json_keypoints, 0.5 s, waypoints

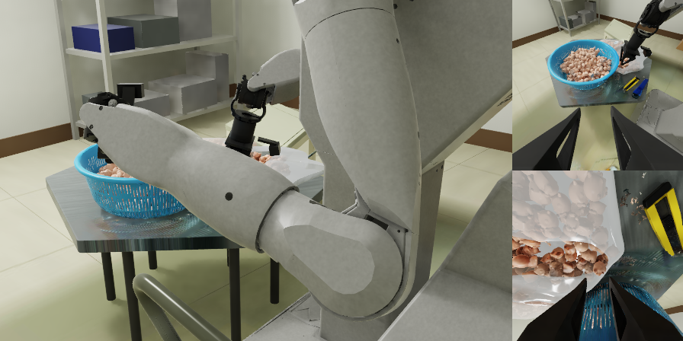R 458 -60 71, 20 14 -97, -58 81 0, 35. L 358 290 240, 55 -65 -53, -76 -65 0, 46. Camera -439 855 571, 62 -69 -36, -75 -66 -1
{"right": {"points": [434.2, -76.7, 187.0, 474.1, -82.7, 70.6, 442.1, -37.8, 70.4]}, "left": {"points": [292.5, 367.5, 303.5, 333.2, 268.1, 240.5, 383.6, 311.0, 240.2]}}

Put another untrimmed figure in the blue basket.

{"right": {"points": [437.8, -72.1, 168.0, 477.2, -78.3, 51.4, 444.4, -32.6, 51.4]}, "left": {"points": [292.5, 367.5, 303.4, 332.8, 267.8, 240.4, 384.0, 311.4, 240.2]}}
